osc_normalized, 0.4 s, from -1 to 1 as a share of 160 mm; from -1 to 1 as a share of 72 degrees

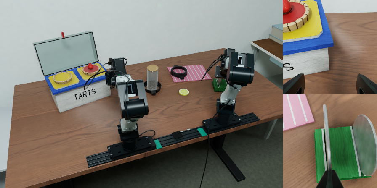R 268 -415 122, 60 -37 -71, -49 -87 3, 3. L 345 226 206, 89 -2 -46, -3 -100 -2, 57. Camera -728 453 922, 75 -27 -61, -33 -94 0

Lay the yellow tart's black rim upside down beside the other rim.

[0.000, 0.000, 0.000, 0.000, 0.000, 0.000, 1.00, -0.030, -0.719, -0.099, -0.015, 0.020, -0.094, -0.23]
